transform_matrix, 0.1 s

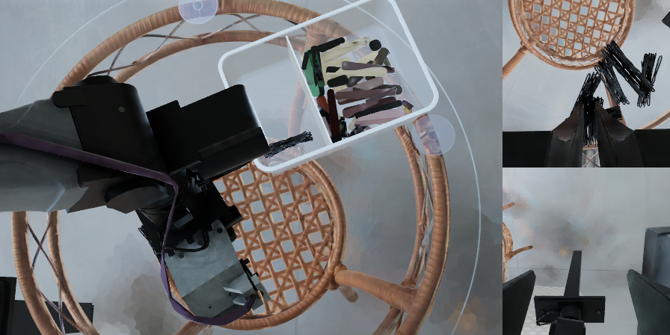R 275 -439 323, 50 0 -87, 2 -100 1, 87. L 119 99 28, -19 -13 -97, -55 83 0, 10. Camera 13 -29 700, 21 9 -97, 2 -100 -9
right matrix: 0.866 0.016 0.500 0.275 0.019 -1.000 -0.001 -0.439 0.500 0.010 -0.866 0.323; gripper: 0.087
left matrix: -0.809 -0.555 -0.194 0.119 -0.538 0.832 -0.135 0.099 0.236 -0.005 -0.972 0.028; gripper: 0.010

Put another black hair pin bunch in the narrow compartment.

right matrix: 0.865 0.016 0.501 0.275 0.019 -1.000 -0.001 -0.439 0.501 0.010 -0.866 0.323
left matrix: -0.818 -0.560 -0.132 0.123 -0.517 0.817 -0.256 0.095 0.251 -0.141 -0.958 0.080; gripper: 0.000
